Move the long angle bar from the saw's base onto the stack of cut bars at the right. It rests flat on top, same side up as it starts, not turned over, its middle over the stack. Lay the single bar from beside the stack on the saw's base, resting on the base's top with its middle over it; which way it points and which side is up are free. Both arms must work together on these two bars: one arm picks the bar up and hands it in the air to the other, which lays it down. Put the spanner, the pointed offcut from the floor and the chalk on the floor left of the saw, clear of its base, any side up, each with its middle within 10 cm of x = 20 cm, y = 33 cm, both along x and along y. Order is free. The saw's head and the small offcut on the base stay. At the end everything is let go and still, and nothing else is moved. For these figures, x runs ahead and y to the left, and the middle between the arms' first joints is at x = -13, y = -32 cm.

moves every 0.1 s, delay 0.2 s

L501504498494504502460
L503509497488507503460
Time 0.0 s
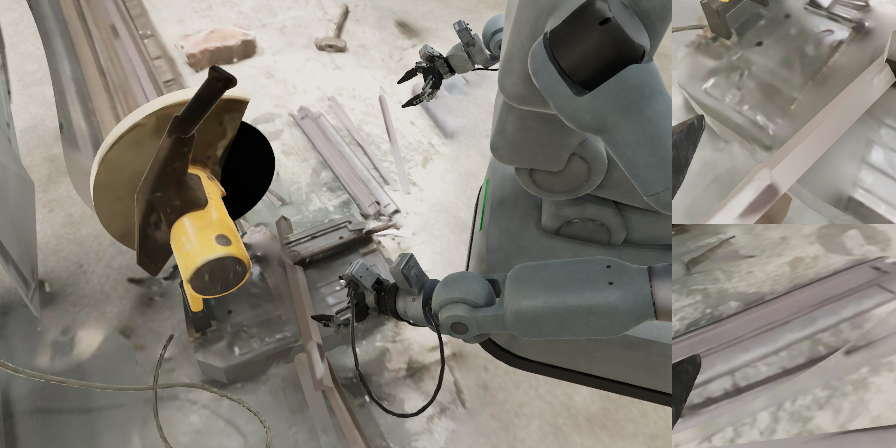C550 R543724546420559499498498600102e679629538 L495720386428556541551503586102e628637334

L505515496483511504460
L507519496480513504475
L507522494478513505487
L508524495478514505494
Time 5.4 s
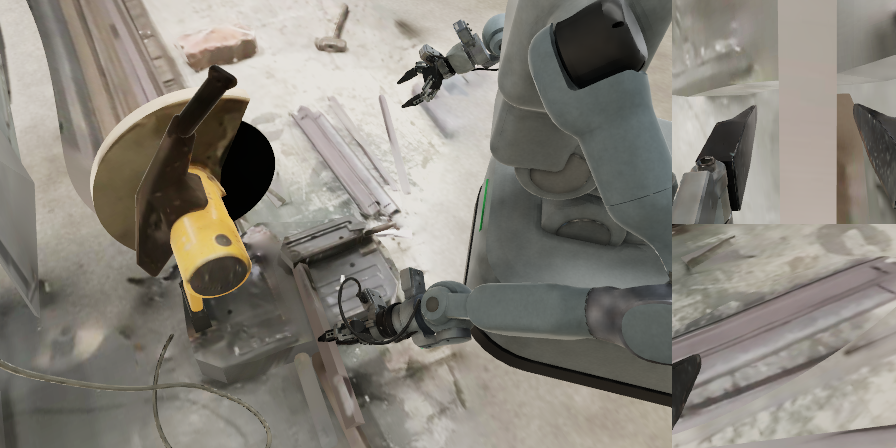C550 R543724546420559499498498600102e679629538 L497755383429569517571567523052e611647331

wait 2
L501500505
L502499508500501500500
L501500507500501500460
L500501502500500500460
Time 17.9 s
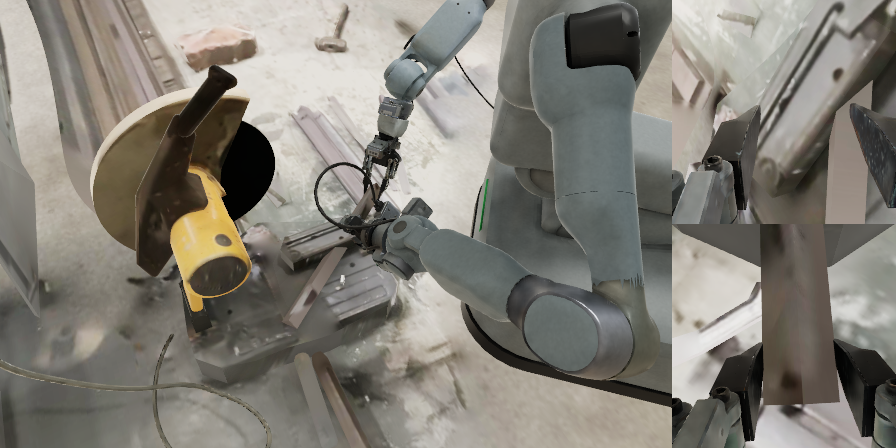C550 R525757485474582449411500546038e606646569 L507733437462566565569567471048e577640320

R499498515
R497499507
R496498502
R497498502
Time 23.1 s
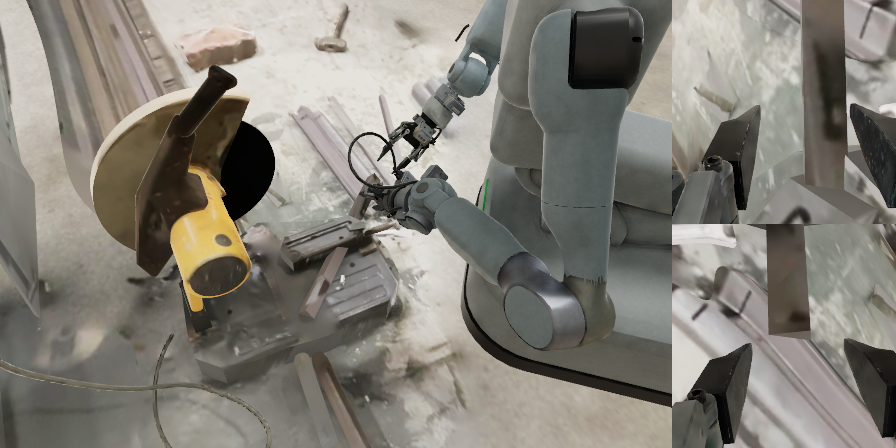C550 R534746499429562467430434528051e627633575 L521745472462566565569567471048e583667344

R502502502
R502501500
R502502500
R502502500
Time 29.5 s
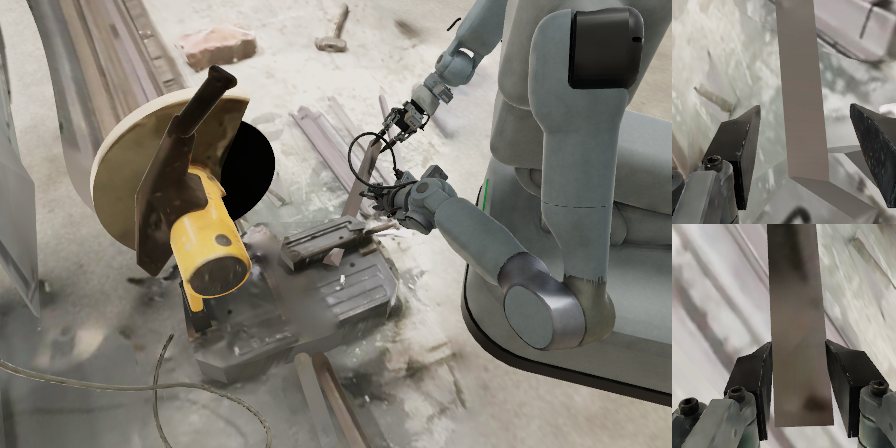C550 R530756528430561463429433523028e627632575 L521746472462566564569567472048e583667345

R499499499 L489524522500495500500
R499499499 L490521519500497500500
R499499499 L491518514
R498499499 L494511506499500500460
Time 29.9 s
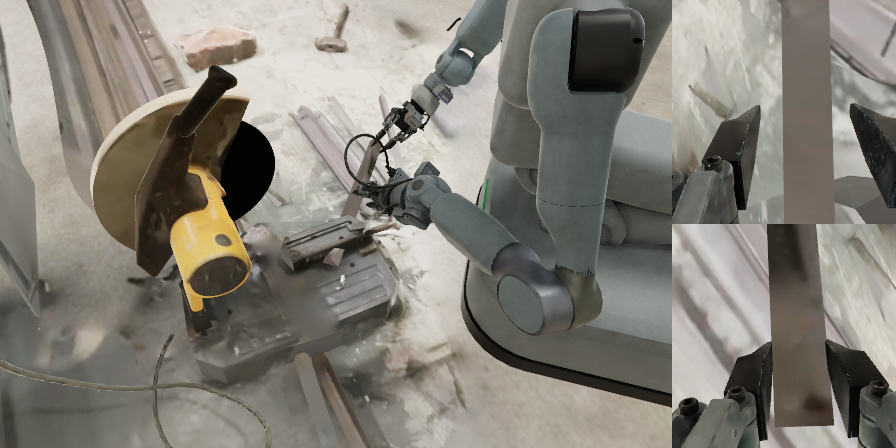C550 R530756528430561463429433523028e627632575 L518752481458566563571567478048e584673354

R499499499 L497504502500500500460
L500501500500500500462
L500501500500500500472
L500501500500500500472
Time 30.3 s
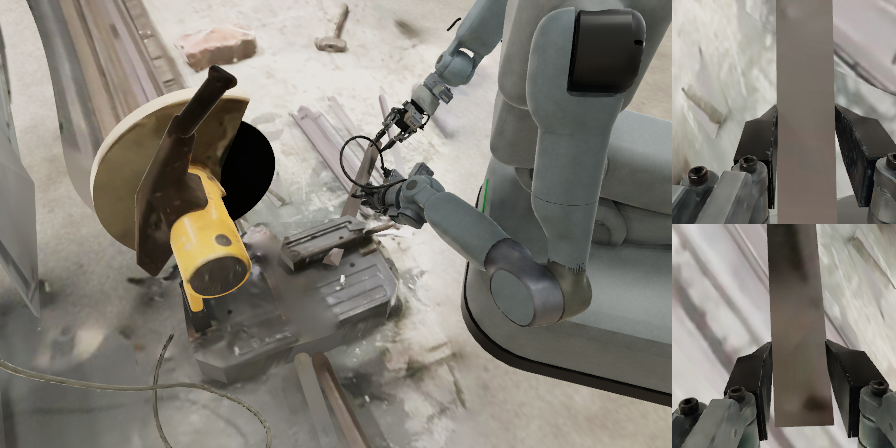C550 R530755528430561463429433523028e627632575 L516756483458566562571567478029e583676359

L500501500500500500472
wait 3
R500499499499499500524
R500498499499499500524
R504497501500499500522
R511498502501499499508
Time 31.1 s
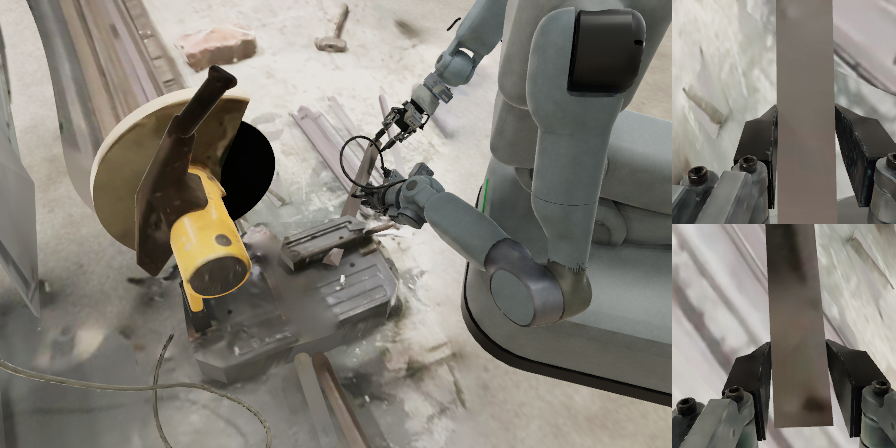C550 R529755528430560463430433523037e627632575 L515756483457566562571567478029e583676359

R521492507
R529486510
R528475510 L501494500
R522468506499499497500 L501489500
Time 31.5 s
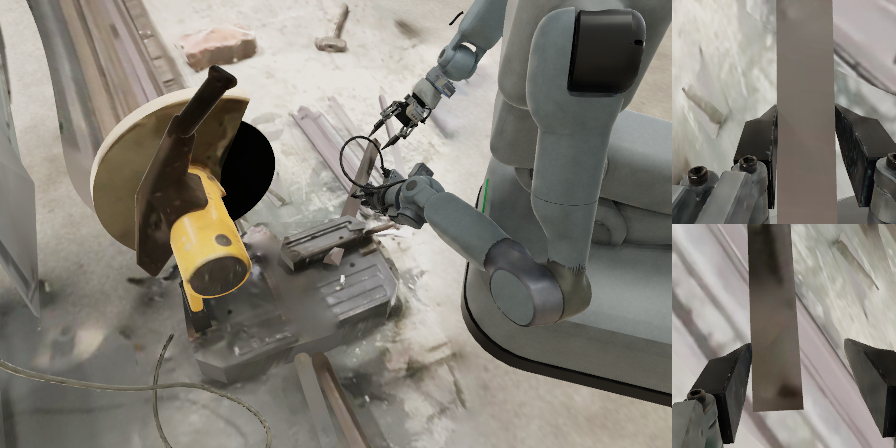C550 R531750531429559463431431523052e628627577 L515756483457566562571567478029e583676359

R511459502 L500479504
R503454500 L499470509
R498458498 L497462515503500502490
R496464498 L497461515503500502490
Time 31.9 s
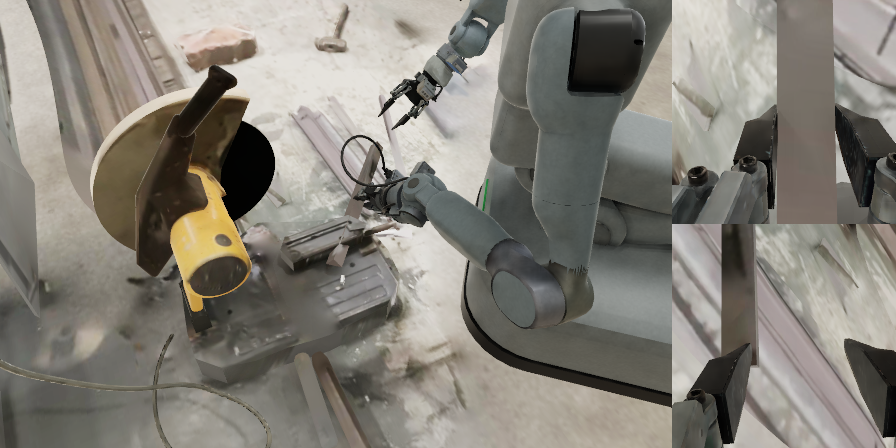C550 R536735535429560463430433524052e631612580 L517755481459568560572565476029e583675357

R500482498 L497472512503500502490
R503496498 L495481509503501502490
R506504498 L495488506
R506505499 L495489506
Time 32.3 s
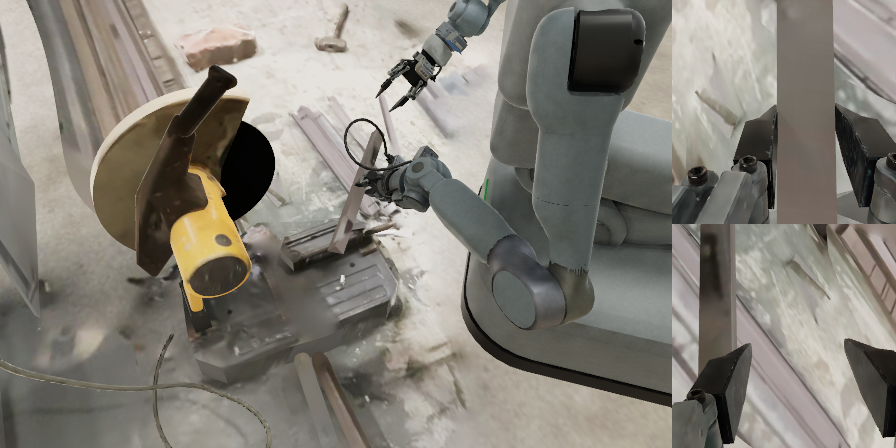C550 R533722535429560462430432524052e632601582 L518747484459568561573565477029e583675357

R506505500 L494488508502500502490
R506505500 L494488508502500502490
R506505499 L494487508503500502490
R506505499 L495488507503500502490
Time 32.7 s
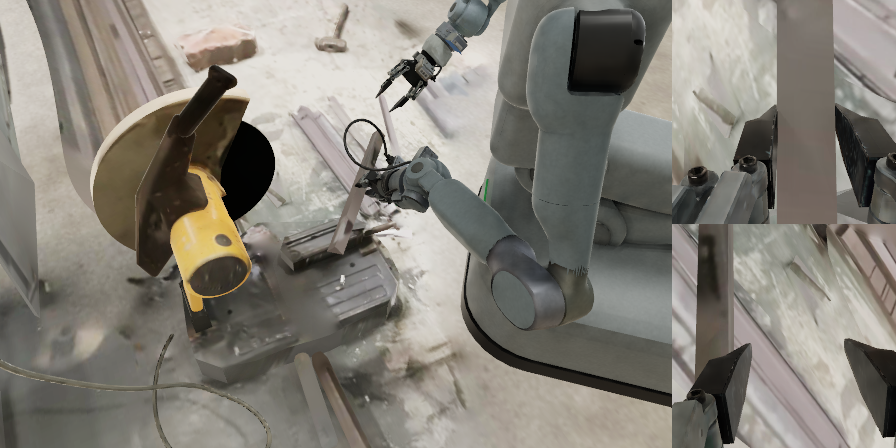C550 R533722535429560462430432524052e632601582 L518747483459568560573564476029e583674356

R506505500 L495488507503500503490
R506505500 L494488506502500503490
R506505499 L495489506
R506505499 L495489507
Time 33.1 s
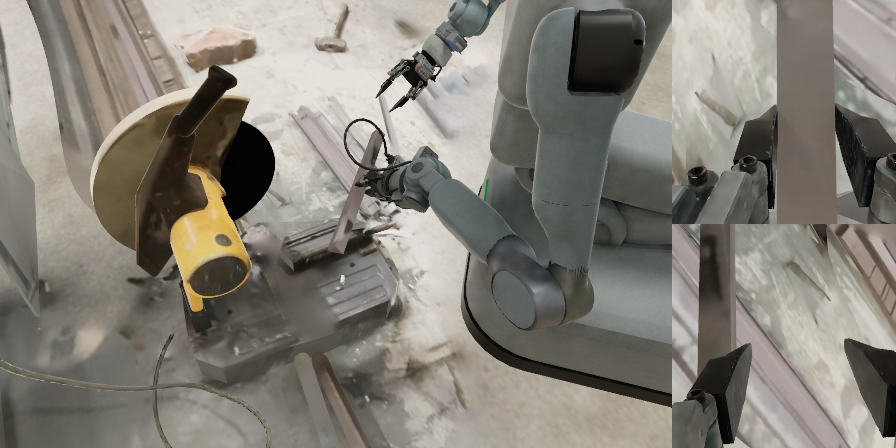C550 R533722535429560462430432524052e632601582 L518747484459568561572565477029e583674356

R506505500 L495488507
R506505500 L495488507
R506505499 L495488507
R503503495497504494500 L495485508501505504490
R501501490492508490500 L495481508500510506490
R497496483488511487500 L495479508499515507490
R496496481486513484500 L496479507498518508490
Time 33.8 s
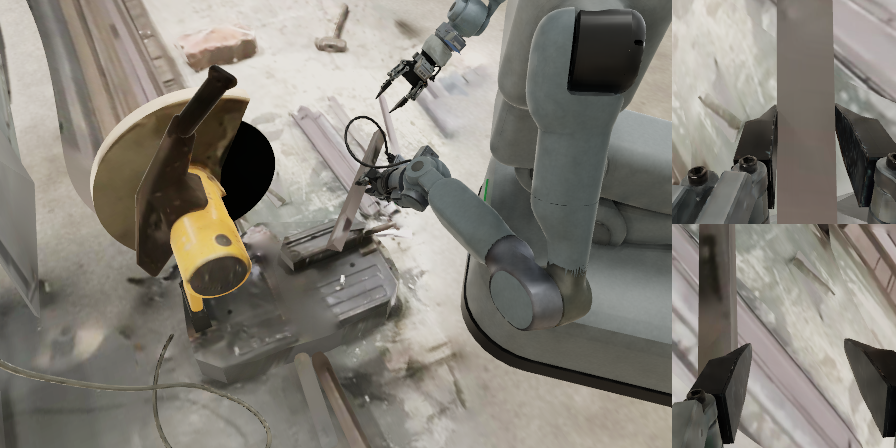C550 R533722533431562463428439532052e632600582 L518745484461567563569567471029e579674355

R495495479484513484500 L496479509497520508490
R495495479483513484500 L496479510497520507490
R496497479482513484500 L495481512497520507490
R496498479482512484500 L494482512497520507490
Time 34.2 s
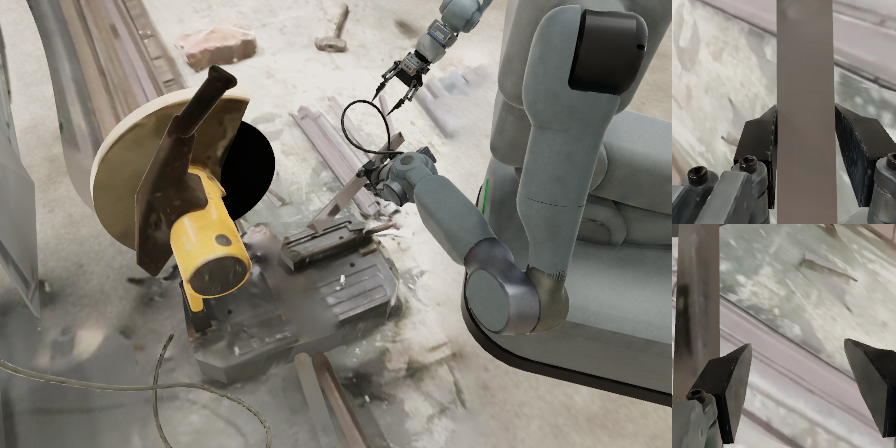C550 R530720527438569463427466560052e631601582 L518740486474569568552569450029e568671352

R497501481482512484500 L495485513497521505490
R497501482481512485500 L495488512497521505490
R499504485481512485500 L494489512497520505490
R500505486481512484500 L494491512497520504490
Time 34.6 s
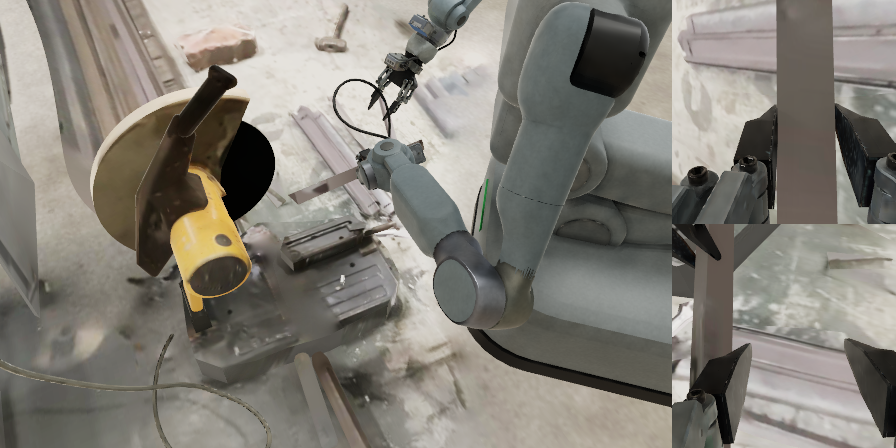C550 R527719519445570455437501578052e630606581 L519736490490571569530569434029e555668353

R501506486480511484500 L495491514497521503490
R501507487480510484500 L495491515497521503490
R501510489481510484500 L494492515498520503490
R501509489481510485500 L495493515498519502490
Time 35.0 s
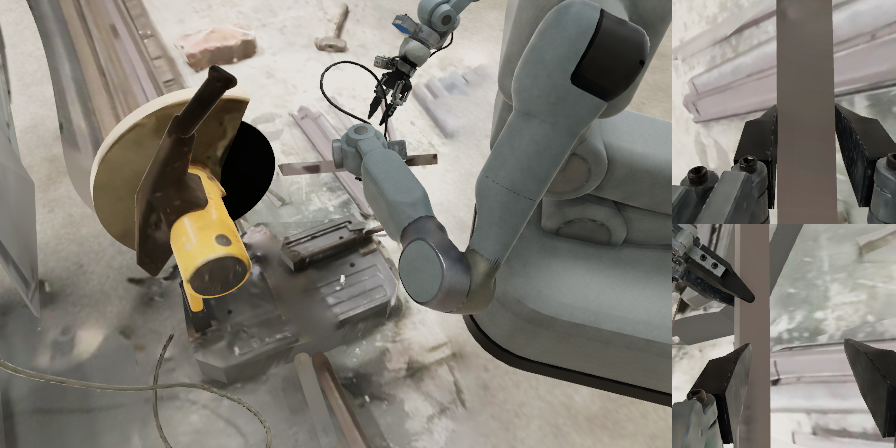C550 R527720513452567444456537582052e628612581 L519734493508576565505565424029e542666360

R502509490483508487500 L495495512498516501490
R503509493486506488500e500520495 L495495512499513501490
R503506497492503493500e502513496 L495496508500507501490
R503503499498501498500 L497496505e489493504
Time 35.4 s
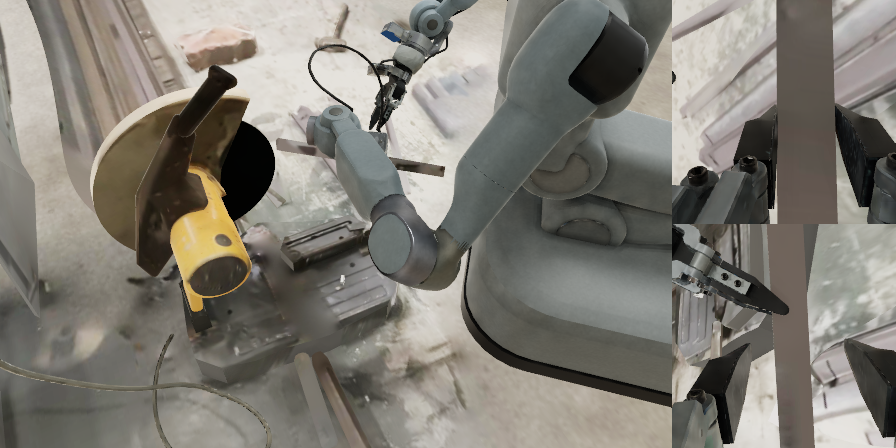C550 R526723509456561434475563574052e627619580 L519734497522578558484562423029e533664367

R505502499 L499496503e493494500
R505502497 L499495504
R505502498 L498495504
R505502498 L498495504
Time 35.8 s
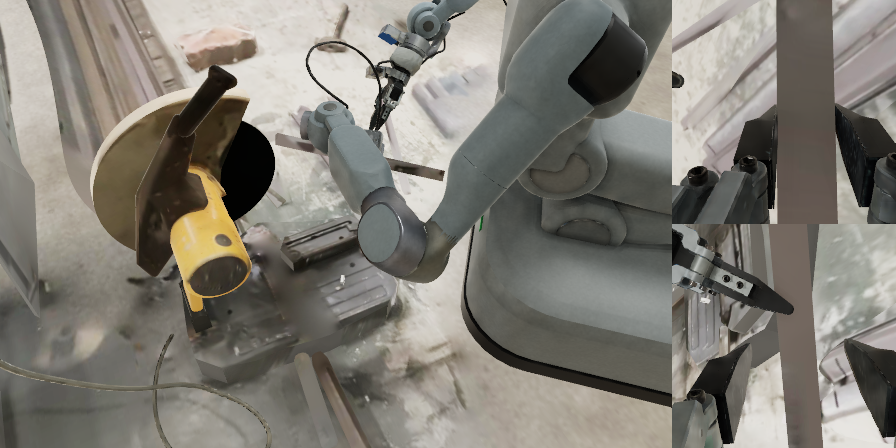C550 R526723510456560434477564573052e627621579 L518734497523579557482561423029e530662369

R505502498 L499495504
R505502498 L499494505
R505502498 L499494505
R504501498 L499494504
R503501499 L499495504
L499495504
L499494505
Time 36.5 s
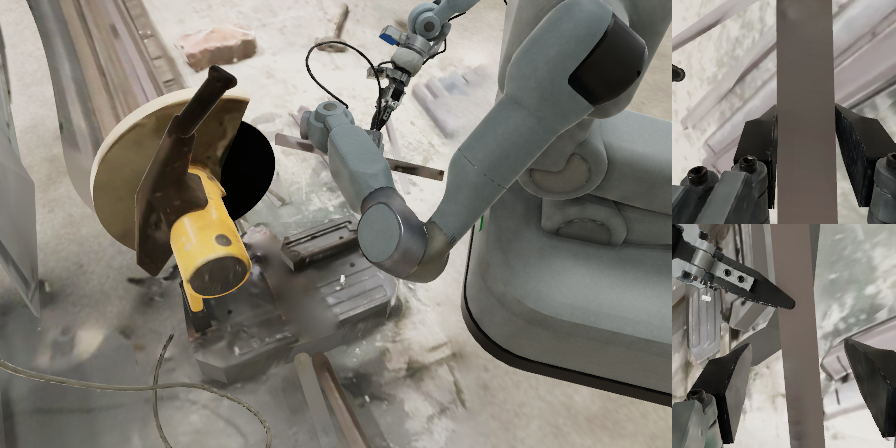C550 R526723509456560433477564573052e627621579 L518734497523579557482561423029e530662369

L499494505
L499495505
L499495505
L499494505
L499494505
R497508494499499501500 L499494505
R494515487499498502500 L499494505
R489522481500498502500 L499494505
R486523479500499502500 L499495504
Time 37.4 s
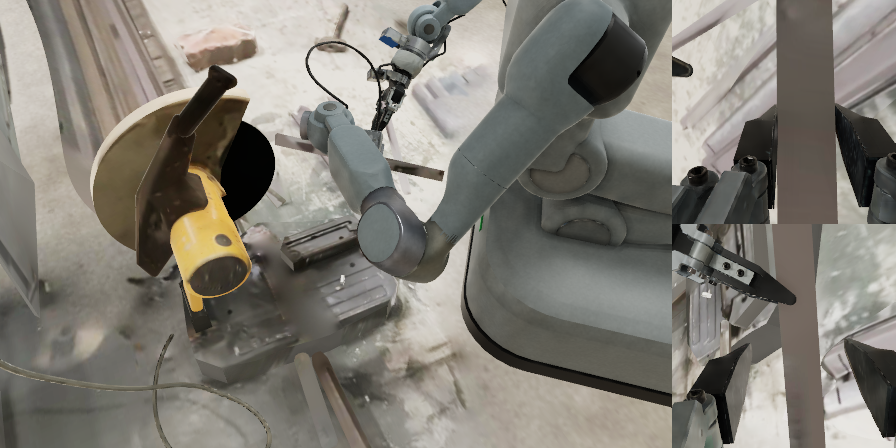C550 R526726506457559432475565572052e626625578 L518734497523579557483561423029e530662369

R486519482 L500496503
R488515486 L500498502
R492508494500500501460
R496503497500500500460
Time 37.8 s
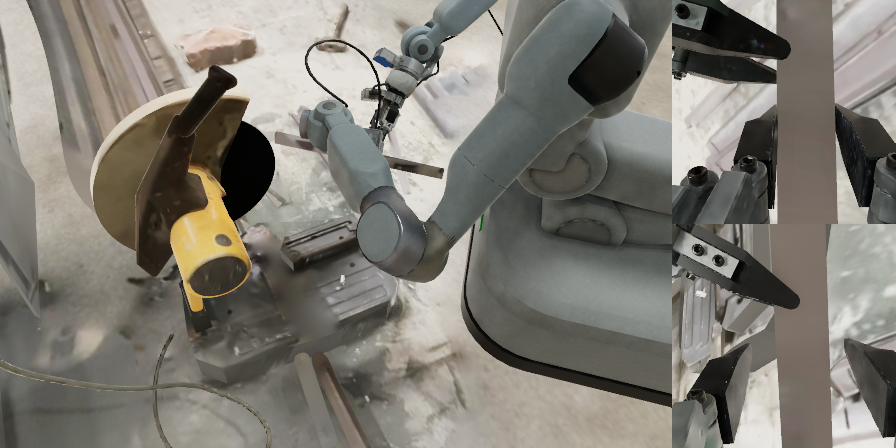C550 R522734499457558431473564572052e623634575 L518733498523578558483562424029e529662369

R497501501500500500460
R497499500500500500472
R498499500500500500472
R498499500500500500472
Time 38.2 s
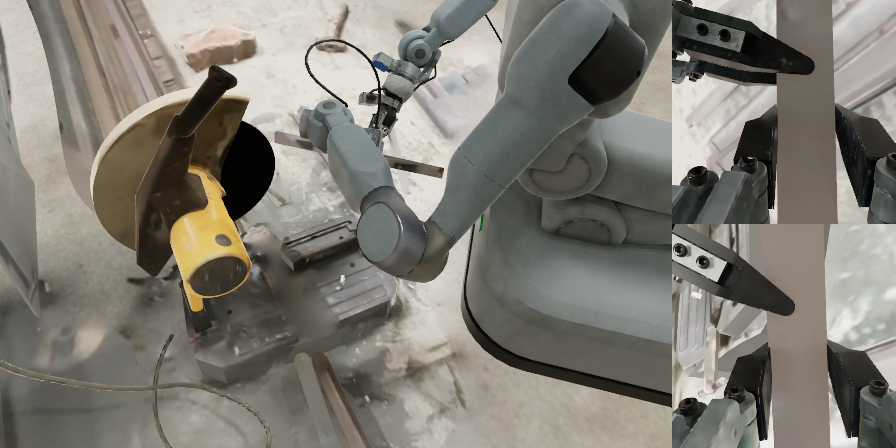C550 R521735498457559431473564572028e622636574 L518733498523578558483562424029e529662369

R498499499
R498499499
R498499500
R498499500
R498500499
R498500499
R498499499
R498499499
R498499499
R498499499 L500499500500500500525
R498499499 L500498499500500500525
R498499499 L499496497499500500523
R497497498 L496498491498499501507e487486492
R497497502500505499490 L492491483e484479484
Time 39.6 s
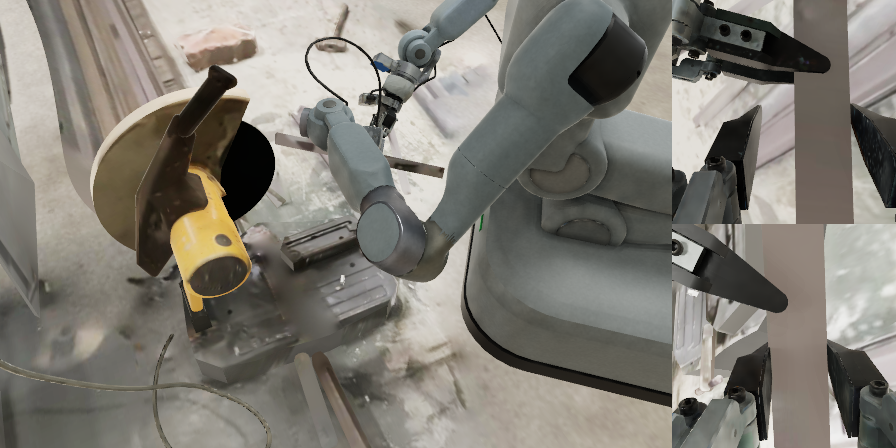C550 R522736499458559431473564572028e622636574 L519730500524577560483564425053e528661368

R498499507500511496490 L490483476
R499498509500515494490 L490484475
R498497510500517494490 L491489476497500501500
R498498511500518494490 L494497483
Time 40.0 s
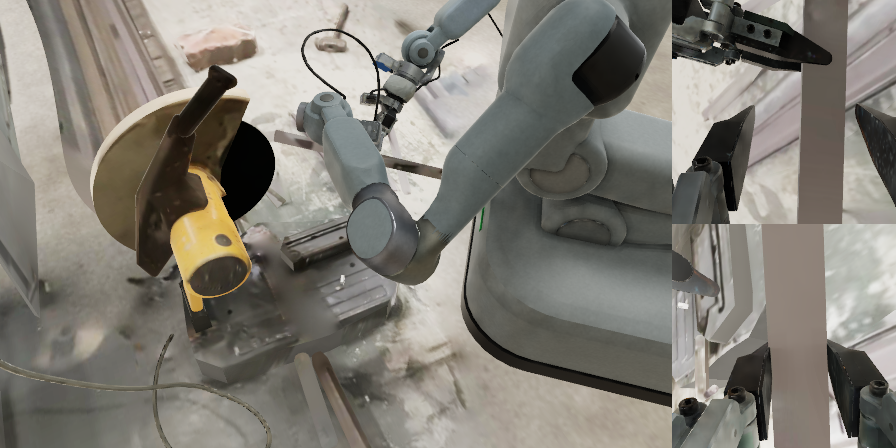C550 R521737501454562437484565575028e624635574 L517723496523576560483564425054e525656364

R498499512500518493490 L494505488497500501500e491487494
R496501513500518493490 L497509490497499500500e490487496
R494502514501518493490 L495511489496499501500
R492504516501519493490 L496511489496499501500
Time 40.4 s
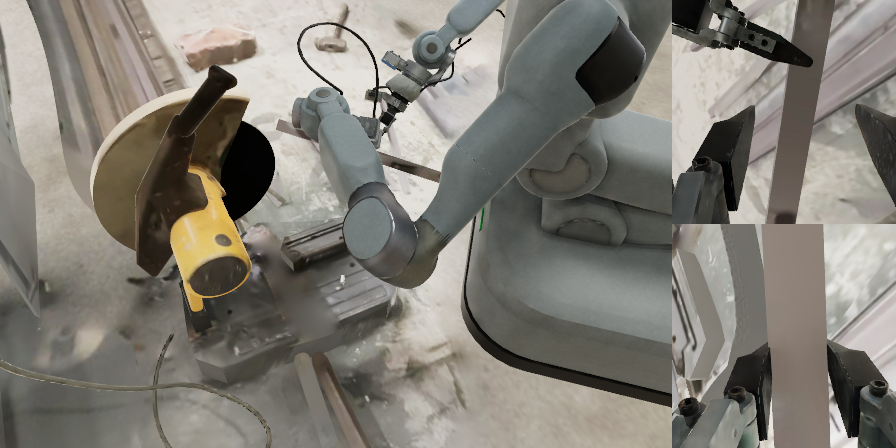C550 R521739507445569453515564575028e628633574 L516719493523576561483565426054e523652361

R491505516501519494490 L497510491497499501500
R489507517501519494490e505515491 L502517482490497500495
R489509520502519493490e504518489 L507524473484494499495e494493500
R486511522502519494490 L515533468478495498500e493497508
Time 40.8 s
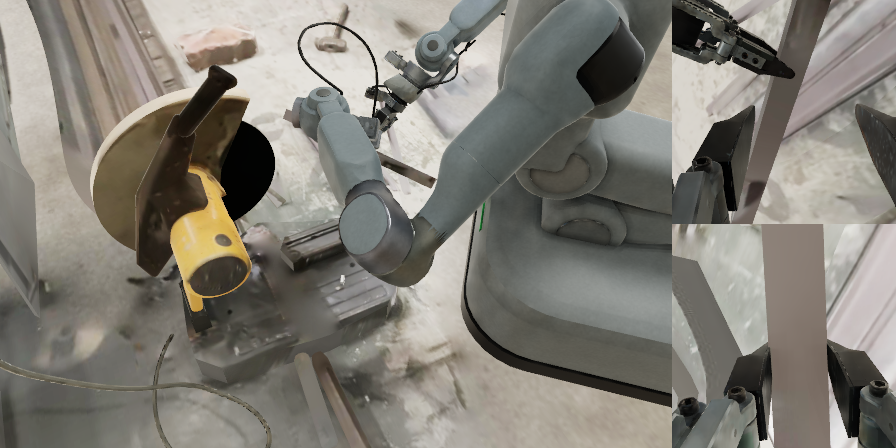C550 R519743516443577471543558569028e629636572 L516721491522579558485561423053e521651362

R484512524502519495490 L519541463474496497500
R482517528502519494490 L522551467473498495500
R480518532503520494490 L520558467473500495500
R479519530503517496490 L518562470474503495500
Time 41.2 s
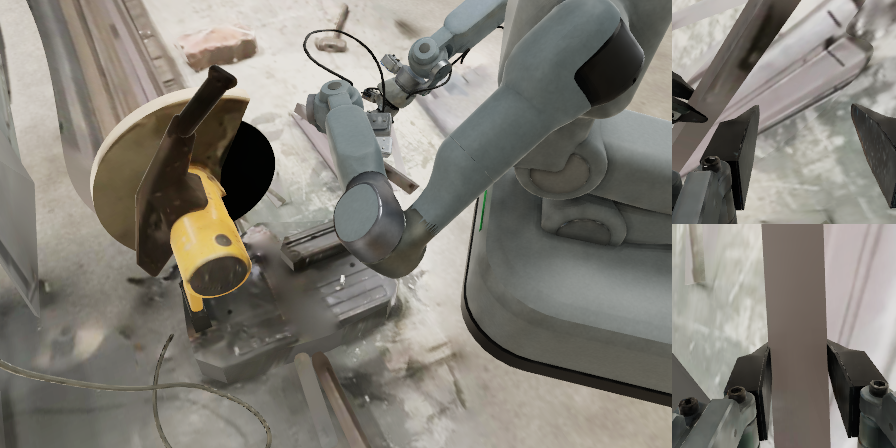C550 R515751524446584488567551555028e628645567 L524733482524591533492536407049e519652369

R481521526503514497490 L517563472475505495500
R489522516502508498490 L513556475479505496500
R494521509501503500490 L510549476482504498500e498503540
R497517504e499511490 L502531479488502499500e493495523
